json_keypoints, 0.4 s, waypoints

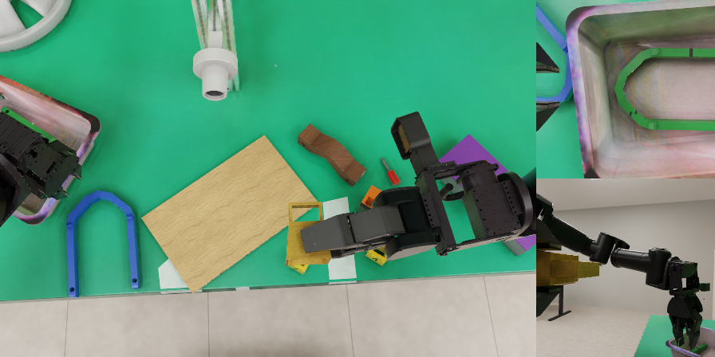R 347 -53 334, -17 99 0, 2 0 -100, 36. L 517 328 113, 8 3 -100, 83 -56 5, 29. Camera 207 4 978, 33 -1 -94, -4 -100 0
{"right": {"points": [367.5, -171.0, 334.5, 346.6, -52.7, 362.0, 347.6, -52.7, 306.3]}, "left": {"points": [507.3, 324.7, 233.0, 536.9, 314.7, 114.6, 496.6, 341.8, 112.2]}}

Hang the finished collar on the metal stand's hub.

{"right": {"points": [367.4, -170.9, 334.7, 346.6, -52.6, 355.8, 347.3, -52.6, 312.7]}, "left": {"points": [496.8, 262.3, 209.5, 513.2, 241.9, 89.7, 487.6, 284.9, 89.3]}}
